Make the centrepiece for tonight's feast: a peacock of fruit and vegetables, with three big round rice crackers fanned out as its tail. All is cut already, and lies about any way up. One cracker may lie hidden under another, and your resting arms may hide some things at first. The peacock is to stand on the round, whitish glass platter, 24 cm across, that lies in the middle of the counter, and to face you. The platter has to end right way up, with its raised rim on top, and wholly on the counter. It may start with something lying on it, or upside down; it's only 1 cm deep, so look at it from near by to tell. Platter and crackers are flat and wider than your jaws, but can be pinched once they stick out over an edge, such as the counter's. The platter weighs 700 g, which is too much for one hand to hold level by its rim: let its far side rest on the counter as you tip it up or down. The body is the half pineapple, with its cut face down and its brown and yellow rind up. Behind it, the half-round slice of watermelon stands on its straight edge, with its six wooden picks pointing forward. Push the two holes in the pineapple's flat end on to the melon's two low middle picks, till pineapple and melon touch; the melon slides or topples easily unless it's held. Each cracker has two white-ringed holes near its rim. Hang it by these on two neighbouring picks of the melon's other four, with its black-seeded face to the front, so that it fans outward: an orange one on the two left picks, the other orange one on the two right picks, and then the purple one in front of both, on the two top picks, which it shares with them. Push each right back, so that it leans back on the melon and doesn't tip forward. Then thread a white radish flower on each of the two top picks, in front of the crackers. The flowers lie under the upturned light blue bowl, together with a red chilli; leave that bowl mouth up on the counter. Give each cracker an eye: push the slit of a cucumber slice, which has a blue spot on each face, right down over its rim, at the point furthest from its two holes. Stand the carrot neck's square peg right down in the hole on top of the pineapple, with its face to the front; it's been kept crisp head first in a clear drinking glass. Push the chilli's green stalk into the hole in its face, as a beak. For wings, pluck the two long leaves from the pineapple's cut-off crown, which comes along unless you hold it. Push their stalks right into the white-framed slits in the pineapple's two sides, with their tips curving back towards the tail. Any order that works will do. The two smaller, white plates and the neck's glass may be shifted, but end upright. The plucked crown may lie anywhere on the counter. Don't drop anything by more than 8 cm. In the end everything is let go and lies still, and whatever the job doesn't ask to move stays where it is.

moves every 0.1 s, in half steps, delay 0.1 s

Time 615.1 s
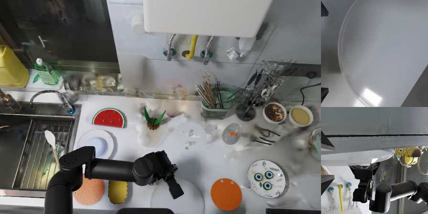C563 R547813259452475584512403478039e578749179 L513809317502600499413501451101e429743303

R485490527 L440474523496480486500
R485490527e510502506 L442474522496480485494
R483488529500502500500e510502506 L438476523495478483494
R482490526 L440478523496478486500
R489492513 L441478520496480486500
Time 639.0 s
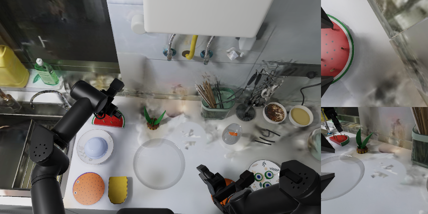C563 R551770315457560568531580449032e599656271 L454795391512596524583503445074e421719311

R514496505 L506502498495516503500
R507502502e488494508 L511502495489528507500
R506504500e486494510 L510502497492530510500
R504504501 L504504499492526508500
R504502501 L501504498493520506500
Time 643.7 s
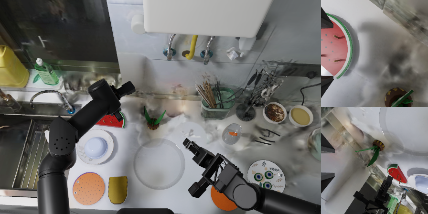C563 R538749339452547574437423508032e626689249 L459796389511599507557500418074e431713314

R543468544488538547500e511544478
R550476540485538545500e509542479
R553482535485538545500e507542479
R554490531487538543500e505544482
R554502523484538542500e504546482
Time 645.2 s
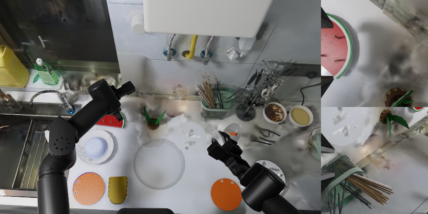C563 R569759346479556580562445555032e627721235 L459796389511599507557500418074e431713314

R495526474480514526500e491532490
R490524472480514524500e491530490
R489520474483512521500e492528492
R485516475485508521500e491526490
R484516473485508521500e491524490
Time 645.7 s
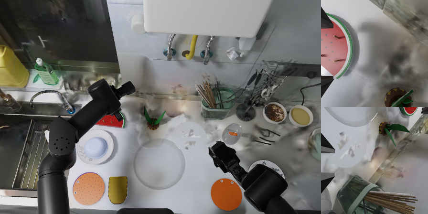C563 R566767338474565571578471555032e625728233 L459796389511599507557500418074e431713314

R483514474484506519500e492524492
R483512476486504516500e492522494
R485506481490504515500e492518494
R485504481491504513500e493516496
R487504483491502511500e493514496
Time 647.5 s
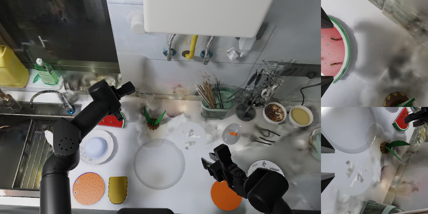C563 R558771328462571559584500554032e622736230 L458799391511599507557500418074e434716314

L502522501
L502518499
L504516499
L504516499
L504514499
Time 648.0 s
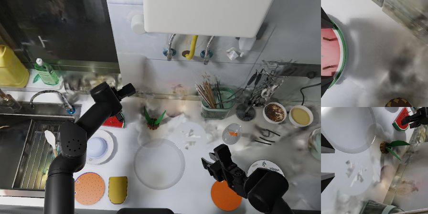C563 R558771328462571559584500554032e622736230 L459804391511599507557500418074e439719314

L504514499
L504514499
L504512499
L502506499501502502460
L502502499501502502460
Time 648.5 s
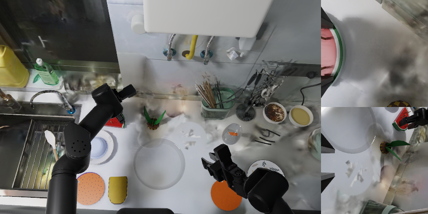C563 R558771328462571559584500554032e622736230 L459807392510599507557500418069e441721313

L503500497500500500460
L499500498500500500460
L499500498498500501460
L502500499498500501460
hold
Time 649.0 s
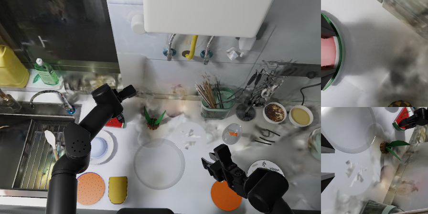C563 R558771328462571559584500554032e622736230 L459807391510599507557500418051e441721313

hold
hold
hold
L506456484504500499490
L511414470508500498490
L534402464522502496490
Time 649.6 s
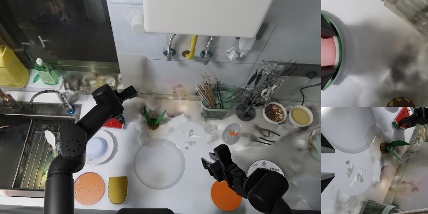C563 R558771328462571559584500554032e622736230 L459803389509599508557501418051e435720313

L562422460534502495490
L570446452533502493490
L563458456531502492490
L547472467521502492490
L547478467523500494490
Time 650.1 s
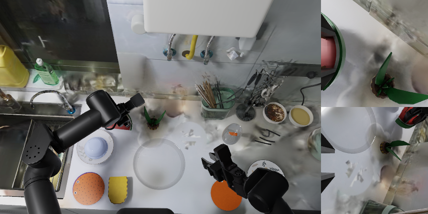C563 R558771328462571559584500554032e622736230 L470788381510594534558522421051e415719309

L552478461530500496490
L543488466519502495490
L541494466522500496490e488524487
L546492465532498497490e489530482
L537502467518502497490
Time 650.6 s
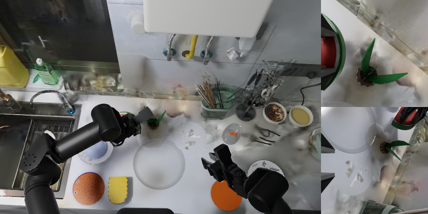C563 R558771328462571559584500554032e622736230 L482783373512581558560540431051e412730304

L538506465518502497490
L546496465532498497490
L542504464520502497490
L541504462518502497490
L548494464532498497490e517538485
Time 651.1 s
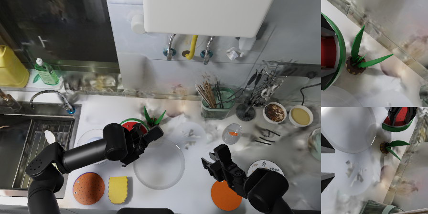C563 R558771328462571559584500554032e622736230 L491783365513567573561553441051e413739300

L546504463520502497490
L541508462518502497490
L546498465532500497490
L543508461518504497490
L540514462518502497490
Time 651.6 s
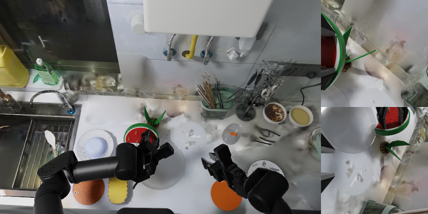C563 R558771328462571559584500554032e622736230 L502783357514547587562564455051e418748297

L546508465532498497490e541558466
L541520460518502499490e534554466
L537526461516500498490
L541518468528498497490
L541526462518502499490
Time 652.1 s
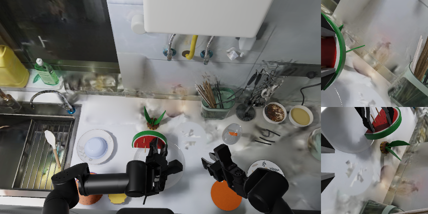C563 R558771328462571559584500554032e622736230 L512785349513525596564571473051e425758290

L531524471515500500490e530542459
L528516480518498499490e531544452
L524526473512498499490
L518518481510500499490
L511508489506500500490
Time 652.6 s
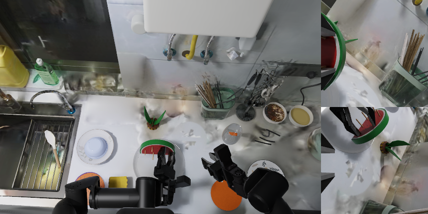C563 R558771328462571559584500554032e622736230 L520791343513510599565574484051e433767282

L505510497e508520469
L504512499e505524465
L499518496
L500510500501498498490
L501506502
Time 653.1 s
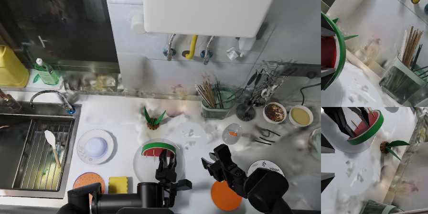C563 R558771328462571559584500554032e622736230 L521794342513508599565575485051e435770277

L500510500e502512479
L501510498e504514476
L499508498
hold
L499494502
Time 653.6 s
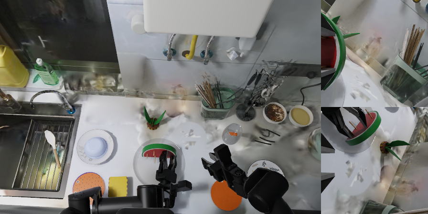C563 R558771328462571559584500554032e622736230 L522797341513508599565575485051e436772274

L499496502
L499496502
L499496502
L499496502
L499496502
L499496502
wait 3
L500504500
L500508500502500501490
L500514500
L501514498
L501508498e503506487
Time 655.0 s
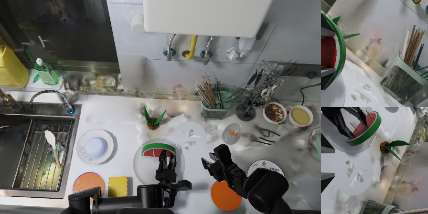C563 R558771328462571559584500554032e622736230 L521797342513506599565575487051e436772274

L501504498e501506487
L501502498499500498514
L502500499500500500513
L502502499498500501510
hold
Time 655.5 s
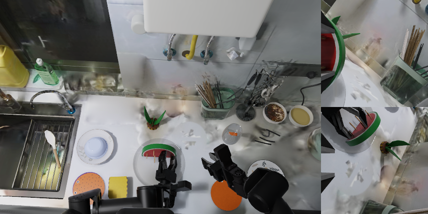C563 R558771328462571559584500554032e622736230 L521798342513506599565575487061e436773273

hold
L501504498
L501504498
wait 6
L493490473499504502500
L485482446498508507500
L486486448498508507500
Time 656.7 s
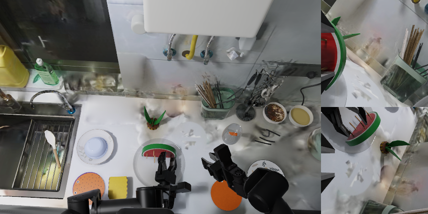C563 R558771328462571559584500554032e622736230 L520796338515507599564576485062e433772272

L474484474493516512508
L458478491491524519508e422472519
L446468500494526522510e413458530
L449470497491526521506
L450470499491528521509
